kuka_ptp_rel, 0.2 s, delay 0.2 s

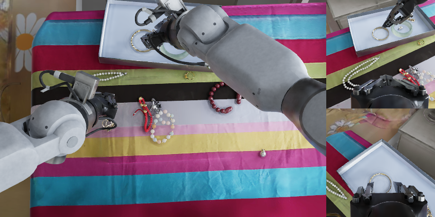R joints 31 80 -97 51 109 -29 -6, 739 22 65, 44 36 -82, 65 -76 1, 44. L joints -30 -44 84 -102 -112 25 -30, 575 114 73, 51 -26 -82, -44 -90 0, 0. Camera 170 13 1119, 33 -1 -94, -4 -100 0

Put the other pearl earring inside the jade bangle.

R: PTP_REL {A1 1.45, A2 -4.50, A3 -0.15, A4 7.45, A5 1.05, A6 1.20, A7 4.22}
R: GRIP(29.6)
L: PTP_REL {A1 0.26, A2 -0.66, A3 -0.44, A4 -1.13, A5 -4.65, A6 -2.29, A7 -5.09}
L: GRIP(45.7)
